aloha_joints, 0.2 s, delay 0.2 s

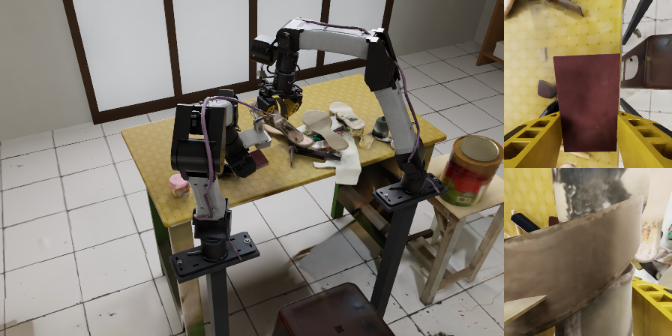R joints 41 118 117 -84 -9 37, 291 -10 162, -4 16 -99, 8 -98 -17, 63. L joints -30 69 43 -43 15 57, 202 137 87, 17 -39 -90, -99 -5 -16, 54. Camera -729 521 874, 72 -32 -62, -40 -92 0
[-0.520, 1.211, 0.753, -0.751, 0.262, 0.993, 0.58, 0.716, 2.061, 2.037, -1.464, -0.152, 0.642, 0.67]

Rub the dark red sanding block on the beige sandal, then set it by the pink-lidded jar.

[-0.966, 0.888, 0.454, -0.133, -0.208, 0.126, 0.14, 0.716, 2.061, 2.037, -1.464, -0.152, 0.642, 0.24]
